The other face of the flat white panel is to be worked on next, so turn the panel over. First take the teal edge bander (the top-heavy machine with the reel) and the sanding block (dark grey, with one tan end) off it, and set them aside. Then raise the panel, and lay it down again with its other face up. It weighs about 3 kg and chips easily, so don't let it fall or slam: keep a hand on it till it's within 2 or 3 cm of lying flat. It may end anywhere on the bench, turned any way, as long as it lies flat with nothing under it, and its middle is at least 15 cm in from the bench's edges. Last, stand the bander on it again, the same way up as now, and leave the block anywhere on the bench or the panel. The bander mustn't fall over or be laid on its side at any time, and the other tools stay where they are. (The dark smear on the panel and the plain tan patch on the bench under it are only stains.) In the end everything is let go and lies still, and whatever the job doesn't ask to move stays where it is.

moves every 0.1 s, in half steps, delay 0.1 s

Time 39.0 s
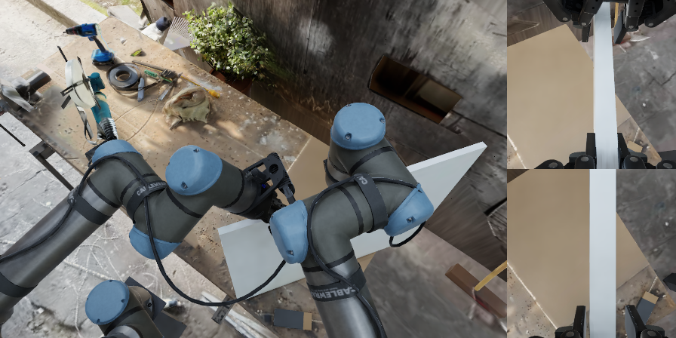C561 R548686332517598506534500406036 L518681322556582510533489406018

L500500500500500500483
L500500500500500500483
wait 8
R496482499500500500529
R493464497500500500529
R489434494500500500528
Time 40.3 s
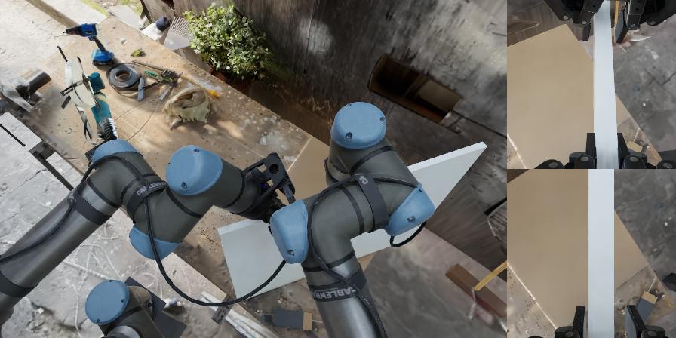C561 R548684332517598506534500406042 L518681322555583510533489406018

R484420493500500500516
R495428464 L494502513498500498490
R508452437 L491502526496500499490
R526480410 L482506554491500496490
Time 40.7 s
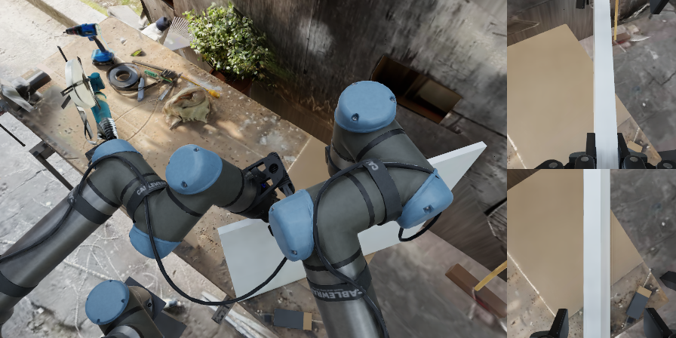C561 R547672328517598506534500406065 L518682323556582509533489406018

R529488407 L476508568487500496490
R531500405 L467514594480500494490
R531498405 L465518604478500492490
R531498405 L461524617476500490490
